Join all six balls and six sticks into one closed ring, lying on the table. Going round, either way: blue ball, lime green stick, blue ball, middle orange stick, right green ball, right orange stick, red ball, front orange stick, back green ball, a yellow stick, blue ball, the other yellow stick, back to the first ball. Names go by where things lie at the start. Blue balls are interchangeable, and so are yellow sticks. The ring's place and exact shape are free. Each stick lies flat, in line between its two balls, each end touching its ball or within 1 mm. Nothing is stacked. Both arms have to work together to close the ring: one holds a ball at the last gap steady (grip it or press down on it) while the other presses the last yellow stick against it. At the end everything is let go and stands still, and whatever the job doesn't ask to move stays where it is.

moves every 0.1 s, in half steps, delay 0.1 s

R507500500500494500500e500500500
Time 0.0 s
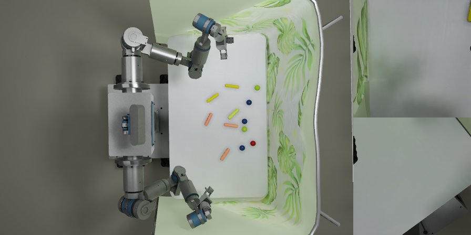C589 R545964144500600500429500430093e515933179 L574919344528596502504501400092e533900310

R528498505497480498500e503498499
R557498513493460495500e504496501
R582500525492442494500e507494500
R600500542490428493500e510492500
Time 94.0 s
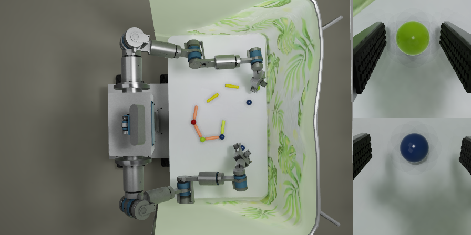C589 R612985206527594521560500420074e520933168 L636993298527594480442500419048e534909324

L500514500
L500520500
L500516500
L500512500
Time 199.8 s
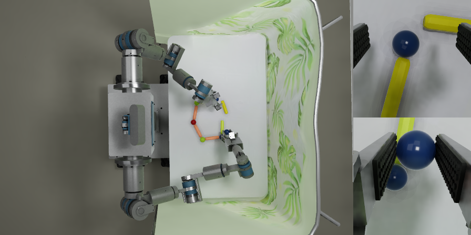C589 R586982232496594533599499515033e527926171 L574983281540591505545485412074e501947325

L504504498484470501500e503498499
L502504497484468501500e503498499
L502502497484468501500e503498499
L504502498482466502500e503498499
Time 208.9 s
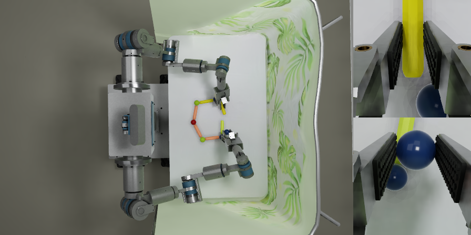C589 R586982232496594533599499515033e527926171 L582996268516588456406500466018e499948330

L492500497498500499490
L495500497
L495502497500500500504
L497500498
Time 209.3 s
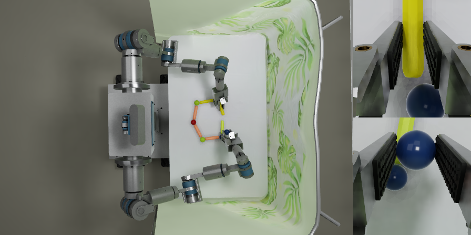C589 R586982232496594533599499515033e527926171 L580996267516588455406500466018e498948329

L496500499
L494502498500500500490
L495502497
L497502498499500502504
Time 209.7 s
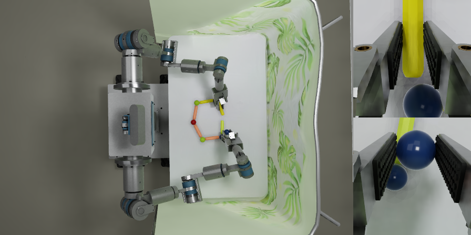C589 R586982232496594533599499515033e527926171 L580996267517588455406500466018e498949329

L495502497
L495500497
L494500498
L496502499500500500490
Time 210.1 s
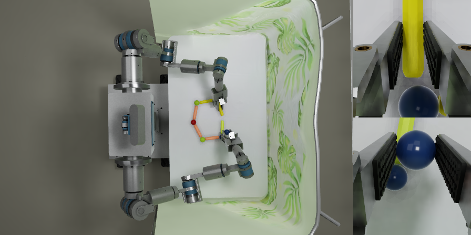C589 R586982232496594533599499515033e527926171 L579996267516588455406500466018e497949329

L497502498
L495500497500500500504
L495500497
hold
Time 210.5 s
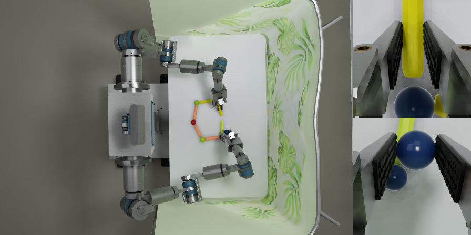C589 R586982232496594533599499515033e527926171 L578996266516588455406500466018e497949329

L500502500500500500490
hold
L500500500500500500504
R501502513
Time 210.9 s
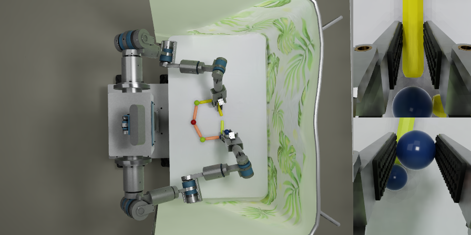C589 R586982232496594533599499515033e527926171 L578996266516588455406500466018e496949329

R500504524 L499500502
R499506529 L501500503500500500490
R502506528
R501504530 L500500500500500500504
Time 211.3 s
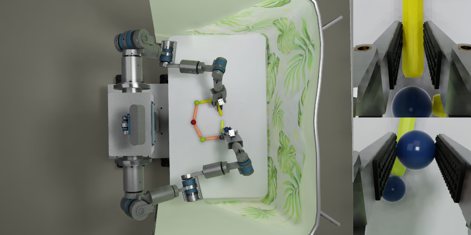C589 R586983237495594534599499515033e527925174 L578996266516588455406500466018e496949329

R499504529 L501500503
R500504522
R501504520 L499500502500500500490
R502504526 L499500502
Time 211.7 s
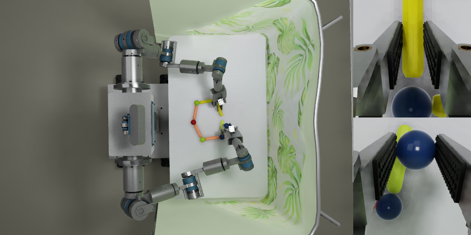C589 R586984242495594534599499515033e527924177 L578996266516588455406500466018e496949329

R499506529 L501500503500500500504
R499506529
R501506527
R500504524 L501500503500500500490
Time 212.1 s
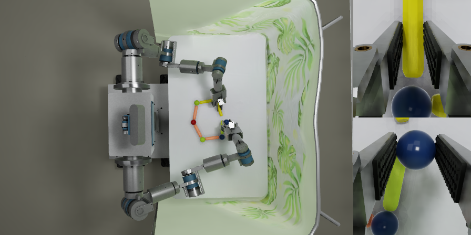C589 R587985248495594534599499515033e527922180 L577996266516588455406500466018e496949329

R501502520
R501502513 L501500503500500500504
R499504512
R499508512
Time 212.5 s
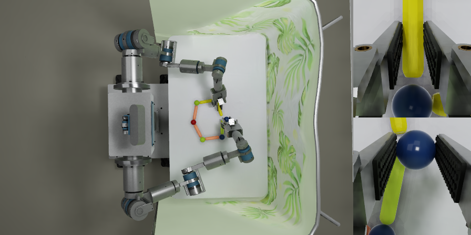C589 R587986252495594534599499515033e527920182 L577996266516588455406500466018e496949329

R500508514 L501500503500500500490
R501508513
R499506512 L499500502500500500504
R499504512
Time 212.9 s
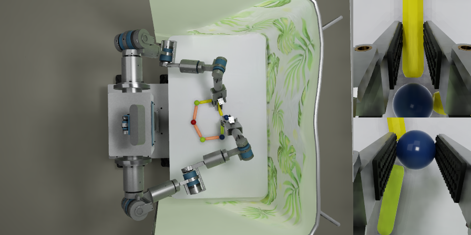C589 R587987254495594534599499515033e527919184 L577996267516588455406500466018e496949329

R499504509 L501500503
R500504507 L502500501500500500490
R501504506
R499504502 L500500500500500500504
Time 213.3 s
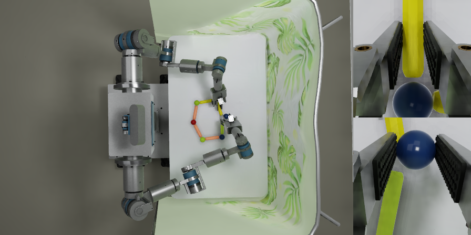C589 R587988256495594534599499515033e527919185 L577996267516588455406500466018e496949329

R497506498
R498506496
R499506497 L500500500500500500490
R498504499
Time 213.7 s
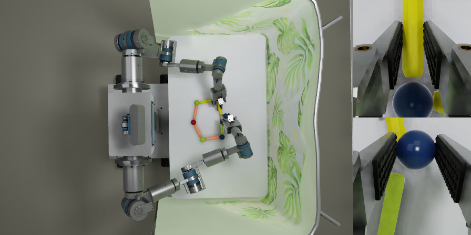C589 R586989256495594534599500515033e526919185 L577996267516588455406500466018e496949329

R497504498 L500500500500500500504
R498504499
R499506497
R499504497 L500500500500500500490
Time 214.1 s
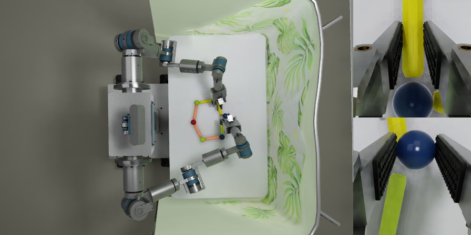C589 R585990256495594534599500515033e526920185 L577996267516588455406500466018e496949329

R499504497
R498504499 L500500500500500500504
R497504498
R498504499
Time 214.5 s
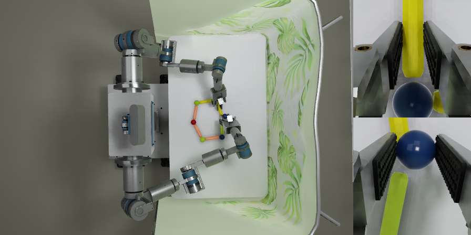C589 R585991256495594534599500515033e526921184 L577996267516588455406500466018e496949329

R499506497 L500500500500500500490
R499504497
L500500500500500500504
hold
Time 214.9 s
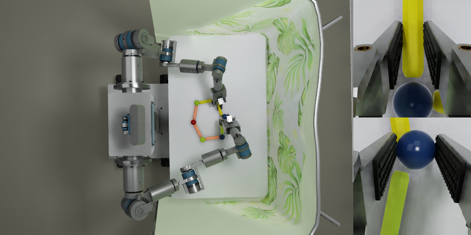C589 R585991255495594534599500515033e525921184 L577996267516588455406500466018e496949329

hold
L500498500500500500490
R500502500 L499500502
R499504497 L499500502500500500504
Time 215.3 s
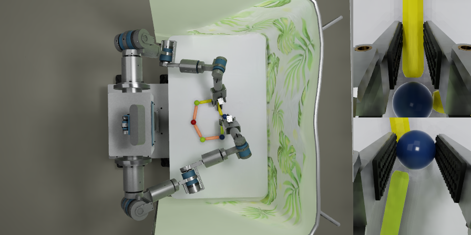C589 R585991255495594534599500515033e525922184 L577996267516588455406500466018e496949330

R499504497 L501500503
R499504497
R501504498 L499500502500500500490
R502504497 L499500502
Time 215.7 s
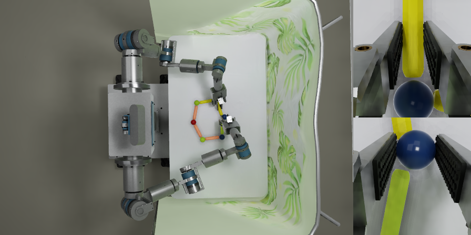C589 R585992255495594534599499515033e525922184 L577996267516588455406500466018e496949330

R501502498 L499500502500500500504
R498504499
R500506500
R500506500 L499500502500500500490
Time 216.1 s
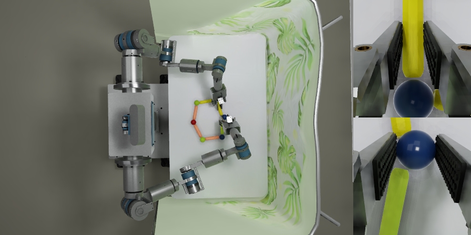C589 R585993254495594534599499515033e525922183 L577996267516588455406500466018e496949330

R500504500
L500500500500500500504
hold
hold
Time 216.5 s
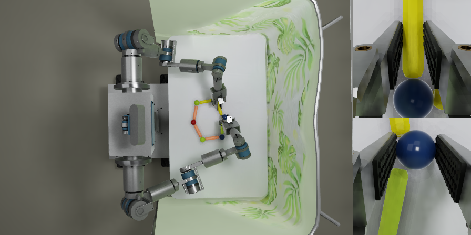C589 R585993254496594534599499515033e525922183 L577996268516588455406500466018e496949330

L500500500500500500490
R498502499
R498504499 L500500500500500500504
R498504499 L499500502
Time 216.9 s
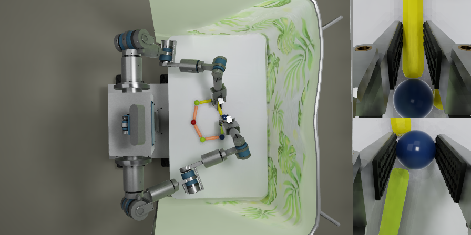C589 R585994254495594534599500515033e525923183 L577996268516588455406500466018e496949330

R497504498
R497504498 L500500500500500500490
R498504499
R500506500 L500500500500500500504
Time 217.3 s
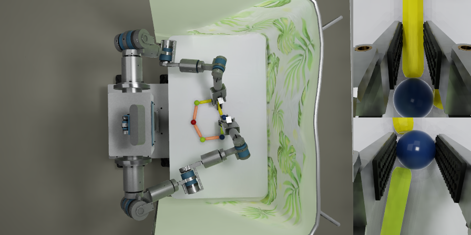C589 R584995254495594534599500515033e524923183 L577996268516588455406500466018e496949330

R500506500
R500504500
R500504500 L499500502500500500490
R500504500
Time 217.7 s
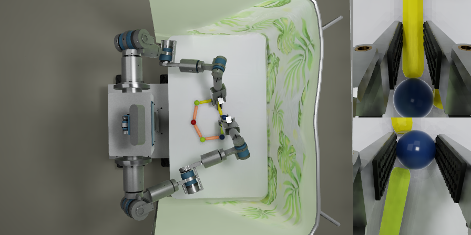C589 R585995254496594534599499515033e524924183 L577996268516588455406500466018e496949330

R500504500 L500500500500500500504
R499504502
hold
L500500500500500500490
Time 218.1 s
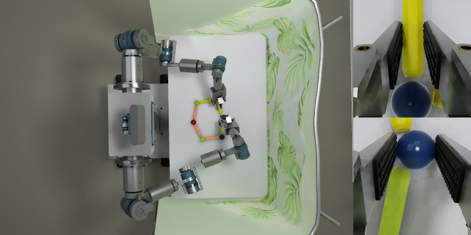C589 R585996254496594534599499515033e524924183 L577996268516588455406500466018e496950330

hold
L500500500500500500504
R504496501
R508490503
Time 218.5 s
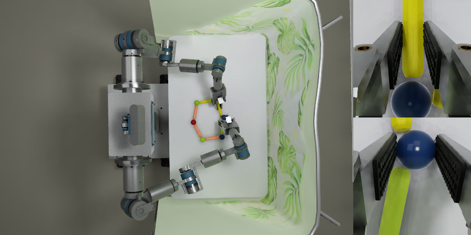C589 R585996254495594534599499515033e524923183 L577996268516588455406500466018e496950330

R506480502 L500500500500500500490
R504472501
R502472501 L500500500500500500504
R502472501
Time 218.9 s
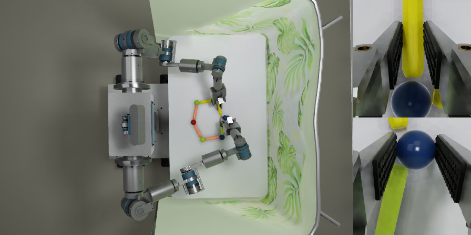C589 R586992253495594533599499515033e525922183 L577996268516588455406500466018e496950330

R500480500
R500486490 L503500499500500500490
R496486481
R495484479 L503498499500500500504
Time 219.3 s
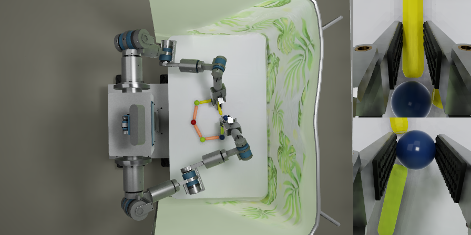C589 R586988252496594534599499516033e526921182 L577996268516588455406500466018e496949330

R497484476 L504498498
R497484476 L506498499
R498486479 L504500501500500500490
R497488483 L503500499
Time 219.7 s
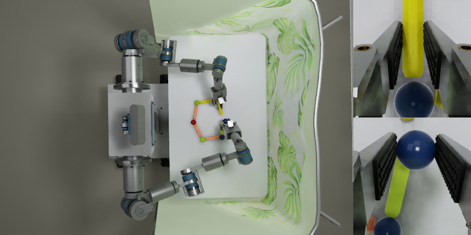C589 R585985247496594533599499516033e526923180 L578996268516588455406500466018e497949330

R497492483 L507498500500500500504
R498494482 L513498502
R497496483 L515500503
R497496486 L512500504500500500490
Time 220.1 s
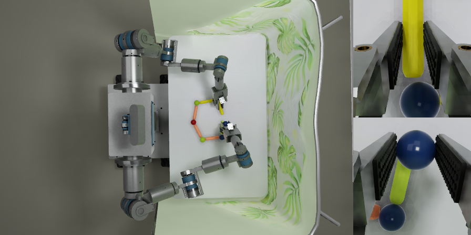C589 R585983244496594533599499515033e526924178 L580996268516588455406499466018e498948330

R497498486 L510498502
R499498487 L510498502500500500504
R498498489 L510500502
R497498491 L509500501
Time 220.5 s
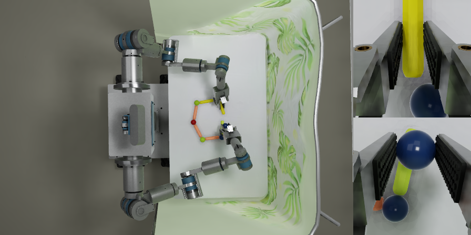C589 R584983241496594533599499515033e526925176 L581996269515588455406499466018e500948330

R498498492 L506500502500500500490
R498498492 L506500502
R498498492 L506498502500498500504
R499498494 L506498502
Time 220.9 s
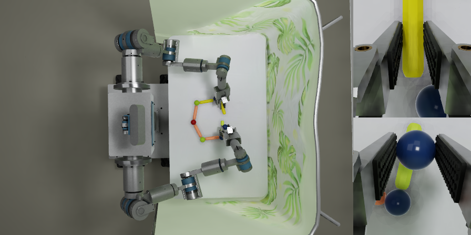C589 R584982240496594533599499515033e525926175 L582996269515588455406499466018e500947330

R499498494 L506500502
R499498494 L506500502501500498490
R499498494 L504500501
L504500501500500500504
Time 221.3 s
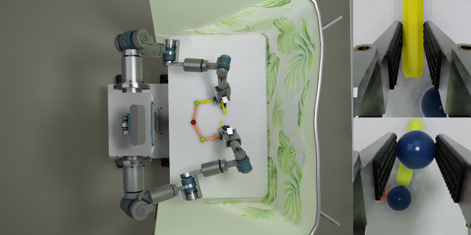C589 R584982238496594533599499515033e525927174 L583996269516588455406500466018e501947330

R499500497 L504500501
R498500496 L504500501
R498498496 L504500501500500500490
L504500501
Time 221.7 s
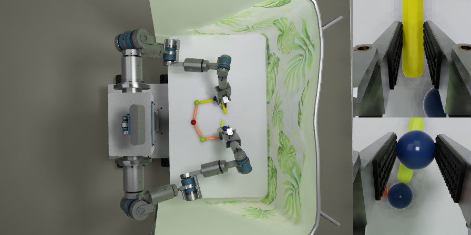C589 R584982237496594533599499515033e525927174 L584996269516588455406500466018e501947330

L504502501500500500504
L504504501
L503502502
L504502501500500500490
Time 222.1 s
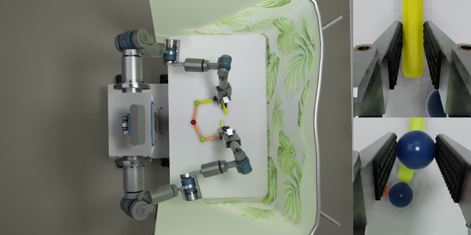C589 R584982237496594534599499515033e525927174 L585996269516588455406500466018e502946330

L504502501
L502500501500500500504
hold
hold
